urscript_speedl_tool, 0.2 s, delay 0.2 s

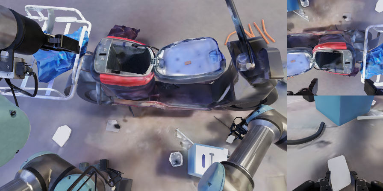R 555 1373 282, -52 73 -44, -65 0 76, 41. L -254 349 322, 10 87 48, -98 1 18, 87. Camera 1397, -8 90 43, 100 9 0

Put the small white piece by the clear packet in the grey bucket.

speedl(in_tool([0.204, 0.025, -0.075, -0.32, -0.27, 0.06]), a=5) # right
rq_move(190) # right
speedl(in_tool([0.000, 0.000, 0.000, 0.00, 0.00, 0.00]), a=5) # left
rq_move(0) # left
